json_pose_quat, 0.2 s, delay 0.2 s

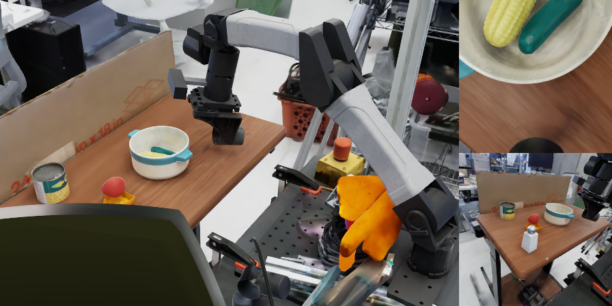R 474 -92 53, 12 16 -98, 74 -68 -2, 41. Camera -110 744 687, 47 -68 -56, -82 -57 0
{"arm": {"position": [0.474, -0.092, 0.053], "rotation": [0.050, -0.911, -0.399, -0.090], "gripper": 0.041}}

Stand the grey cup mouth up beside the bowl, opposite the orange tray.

{"arm": {"position": [0.496, -0.099, 0.094], "rotation": [0.124, -0.863, -0.398, -0.285], "gripper": 0.026}}
